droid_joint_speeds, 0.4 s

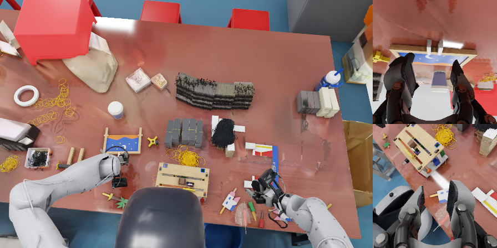R joints -38 8 16 -111 -6 -35 10, 356 -297 251, 44 72 -54, 70 -65 -30, 35. L joints 13 -44 19 -83 153 -38 11, 497 293 64, 45 4 -89, -16 99 -4, 50. Camera 58 -50 1396, 44 2 -90, 8 -100 1

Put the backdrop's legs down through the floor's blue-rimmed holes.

[0.00, 0.00, 0.00, 0.00, 0.00, 0.00, 0.00, 0.71, 0.00, -0.08, 0.09, 0.07, 0.13, 0.03, -0.01, 0.58]
